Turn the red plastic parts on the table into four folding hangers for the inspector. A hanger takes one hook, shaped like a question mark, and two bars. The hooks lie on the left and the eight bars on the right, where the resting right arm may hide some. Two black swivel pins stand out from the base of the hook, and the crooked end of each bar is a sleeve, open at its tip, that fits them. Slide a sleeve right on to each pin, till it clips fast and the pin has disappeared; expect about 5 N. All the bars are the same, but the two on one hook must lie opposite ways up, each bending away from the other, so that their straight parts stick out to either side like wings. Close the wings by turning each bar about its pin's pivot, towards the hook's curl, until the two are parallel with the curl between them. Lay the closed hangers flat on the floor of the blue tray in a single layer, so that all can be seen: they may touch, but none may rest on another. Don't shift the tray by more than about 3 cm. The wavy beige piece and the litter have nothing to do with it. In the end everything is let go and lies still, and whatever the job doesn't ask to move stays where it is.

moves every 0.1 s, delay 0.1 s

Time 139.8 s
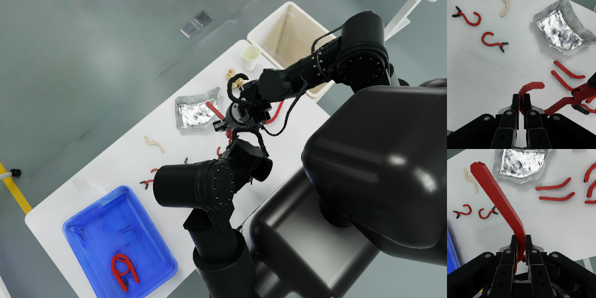C575 R509703322478597510592517536013e557594317 L498708302473592529454514412008e491599264

R501503493497500500490
R501502494
R501502495
R501502495
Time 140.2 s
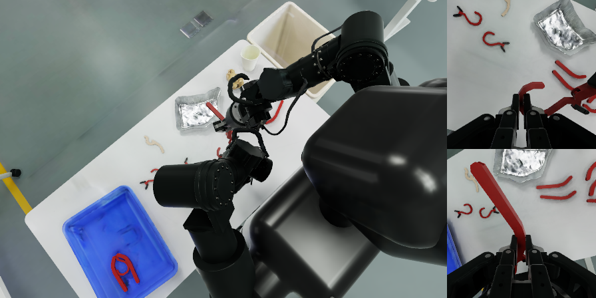C575 R509703322478597510592517535013e557594318 L498709301473592528454513412008e491599264

R501501495
R501501495 L500499502
R501501495 L500499502
R501501495 L500499502
R501501495 L500499502
R501500497499499500514 L500499502
R500499500500500500514 L500499502
R502492500500501500510 L500499502
R504484501 L500501498
R510481504498506502500 L500501498
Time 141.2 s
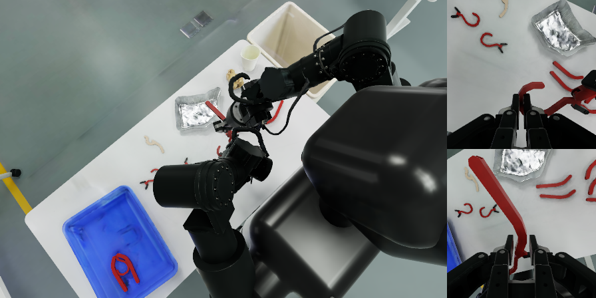C575 R509701321478597509592517535025e559593318 L498708303473592529454514412008e491599264

R514481508497510503500 L500501498
R518483513496512503500 L500501498499499497494
R520485515496513503500 L500501499500498495494
R521489516496514502500 L500499499501497493494
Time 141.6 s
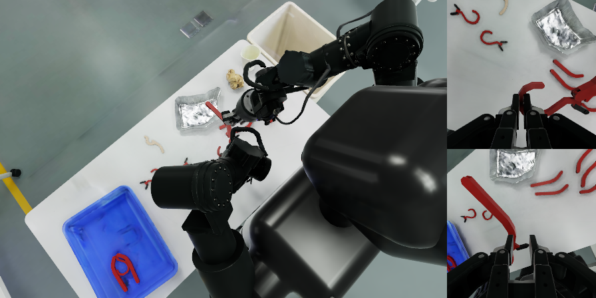C575 R517694325476597508596522518025e569588321 L498708302476593529456516412008e489599263

R521493517496514502500 L502499498500497490494
R522498518497514501500 L501497498500496488494
R522502518497514500500 L501495498501495487494
R521506518497513499500 L502494498501494486494
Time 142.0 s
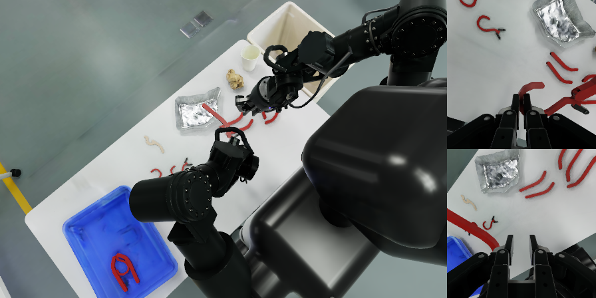C575 R525693332476597508597524498025e577586325 L499708301490595528463523410008e481599258

R519510518497512499500 L502494497501494485494
R518514516497512498500 L501493497501494485494e482497479
R518517516498512498500 L501492496501494486494e485497479
R516519515498510498500 L503489498502495487494
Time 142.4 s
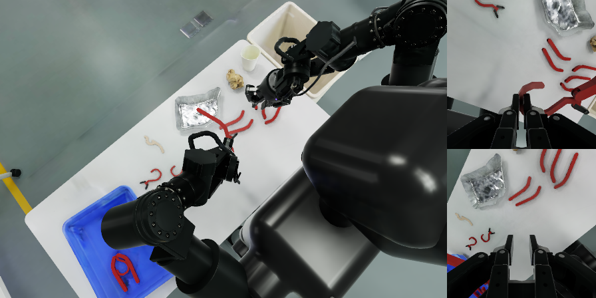C575 R531697338479597509596522483025e579588329 L500706299506596529474529408008e473599251

R515521514498510497500 L503490496501495486494
R513522515499510497500 L502490495501494486494
R513523514499509497500 L502490495501494486494
R513524513499508497500 L503490495501494485494
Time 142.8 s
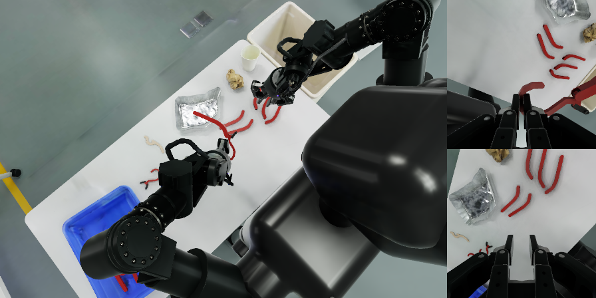C575 R537706345484598510593518468025e577593334 L502702297524592532488535407008e465600241

R512525513499508497500 L503490495500494485494
R511526512499508497500 L503490494500494486494
R510527512499508497500 L502489495501494486494
R510527511499508496500 L503489494501495486494
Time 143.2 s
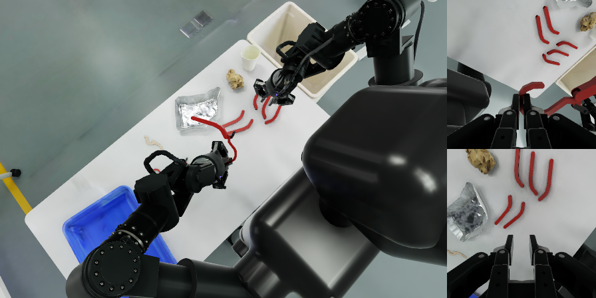C575 R541716350488599511589515457025e573600339 L504698295540585535502537407008e460603232

R509527511500507496500 L503489494501495486494
R508527510500507497500 L503489494500494486494
R509528509500507497500 L503489494500494486494
R509528510500507496500 L503489494501495486494
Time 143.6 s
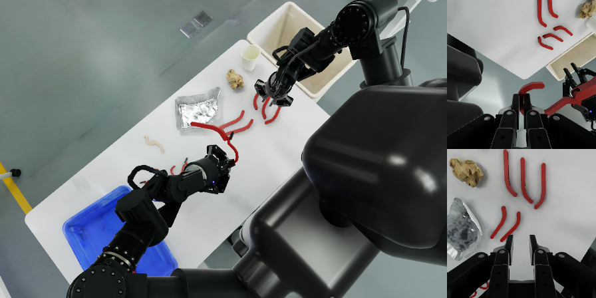C575 R543725353493599512585512449025e569607343 L506695293552576538515536408008e456606225

R508528509500507496500 L503489494501495486494
R506528509500507496500 L503489495500494486494
R505529508500506496500 L503489495500494485494
R505529507500506496500 L503490494501495485494
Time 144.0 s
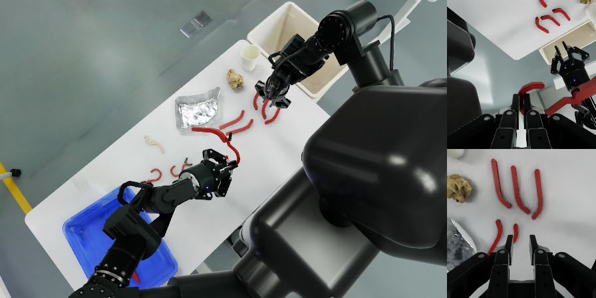C575 R545736358499599513580508441025e564617346 L509690291564564543528533410008e454610218

R506529506500507496500 L502491494500495486494e498506489
R505528507501507496500 L502491495500495486494e498505491
R505528506501507496500 L502490496501495487494
R504525504501507497500 L501492496500494486494
